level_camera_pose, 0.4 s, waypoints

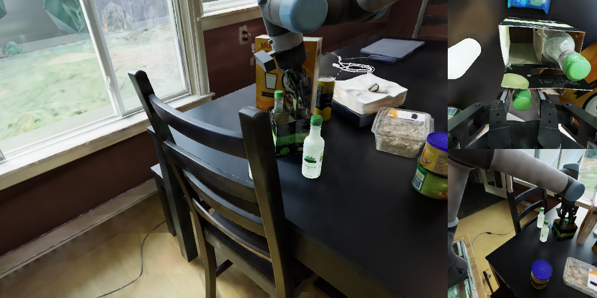R 189 320 733, 31 95 5, -17 0 99, 35. Camera 482, -4 53 84, 100 8 0
R547580433531595505483500599035

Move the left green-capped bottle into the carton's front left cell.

R545569435531595505483500599036
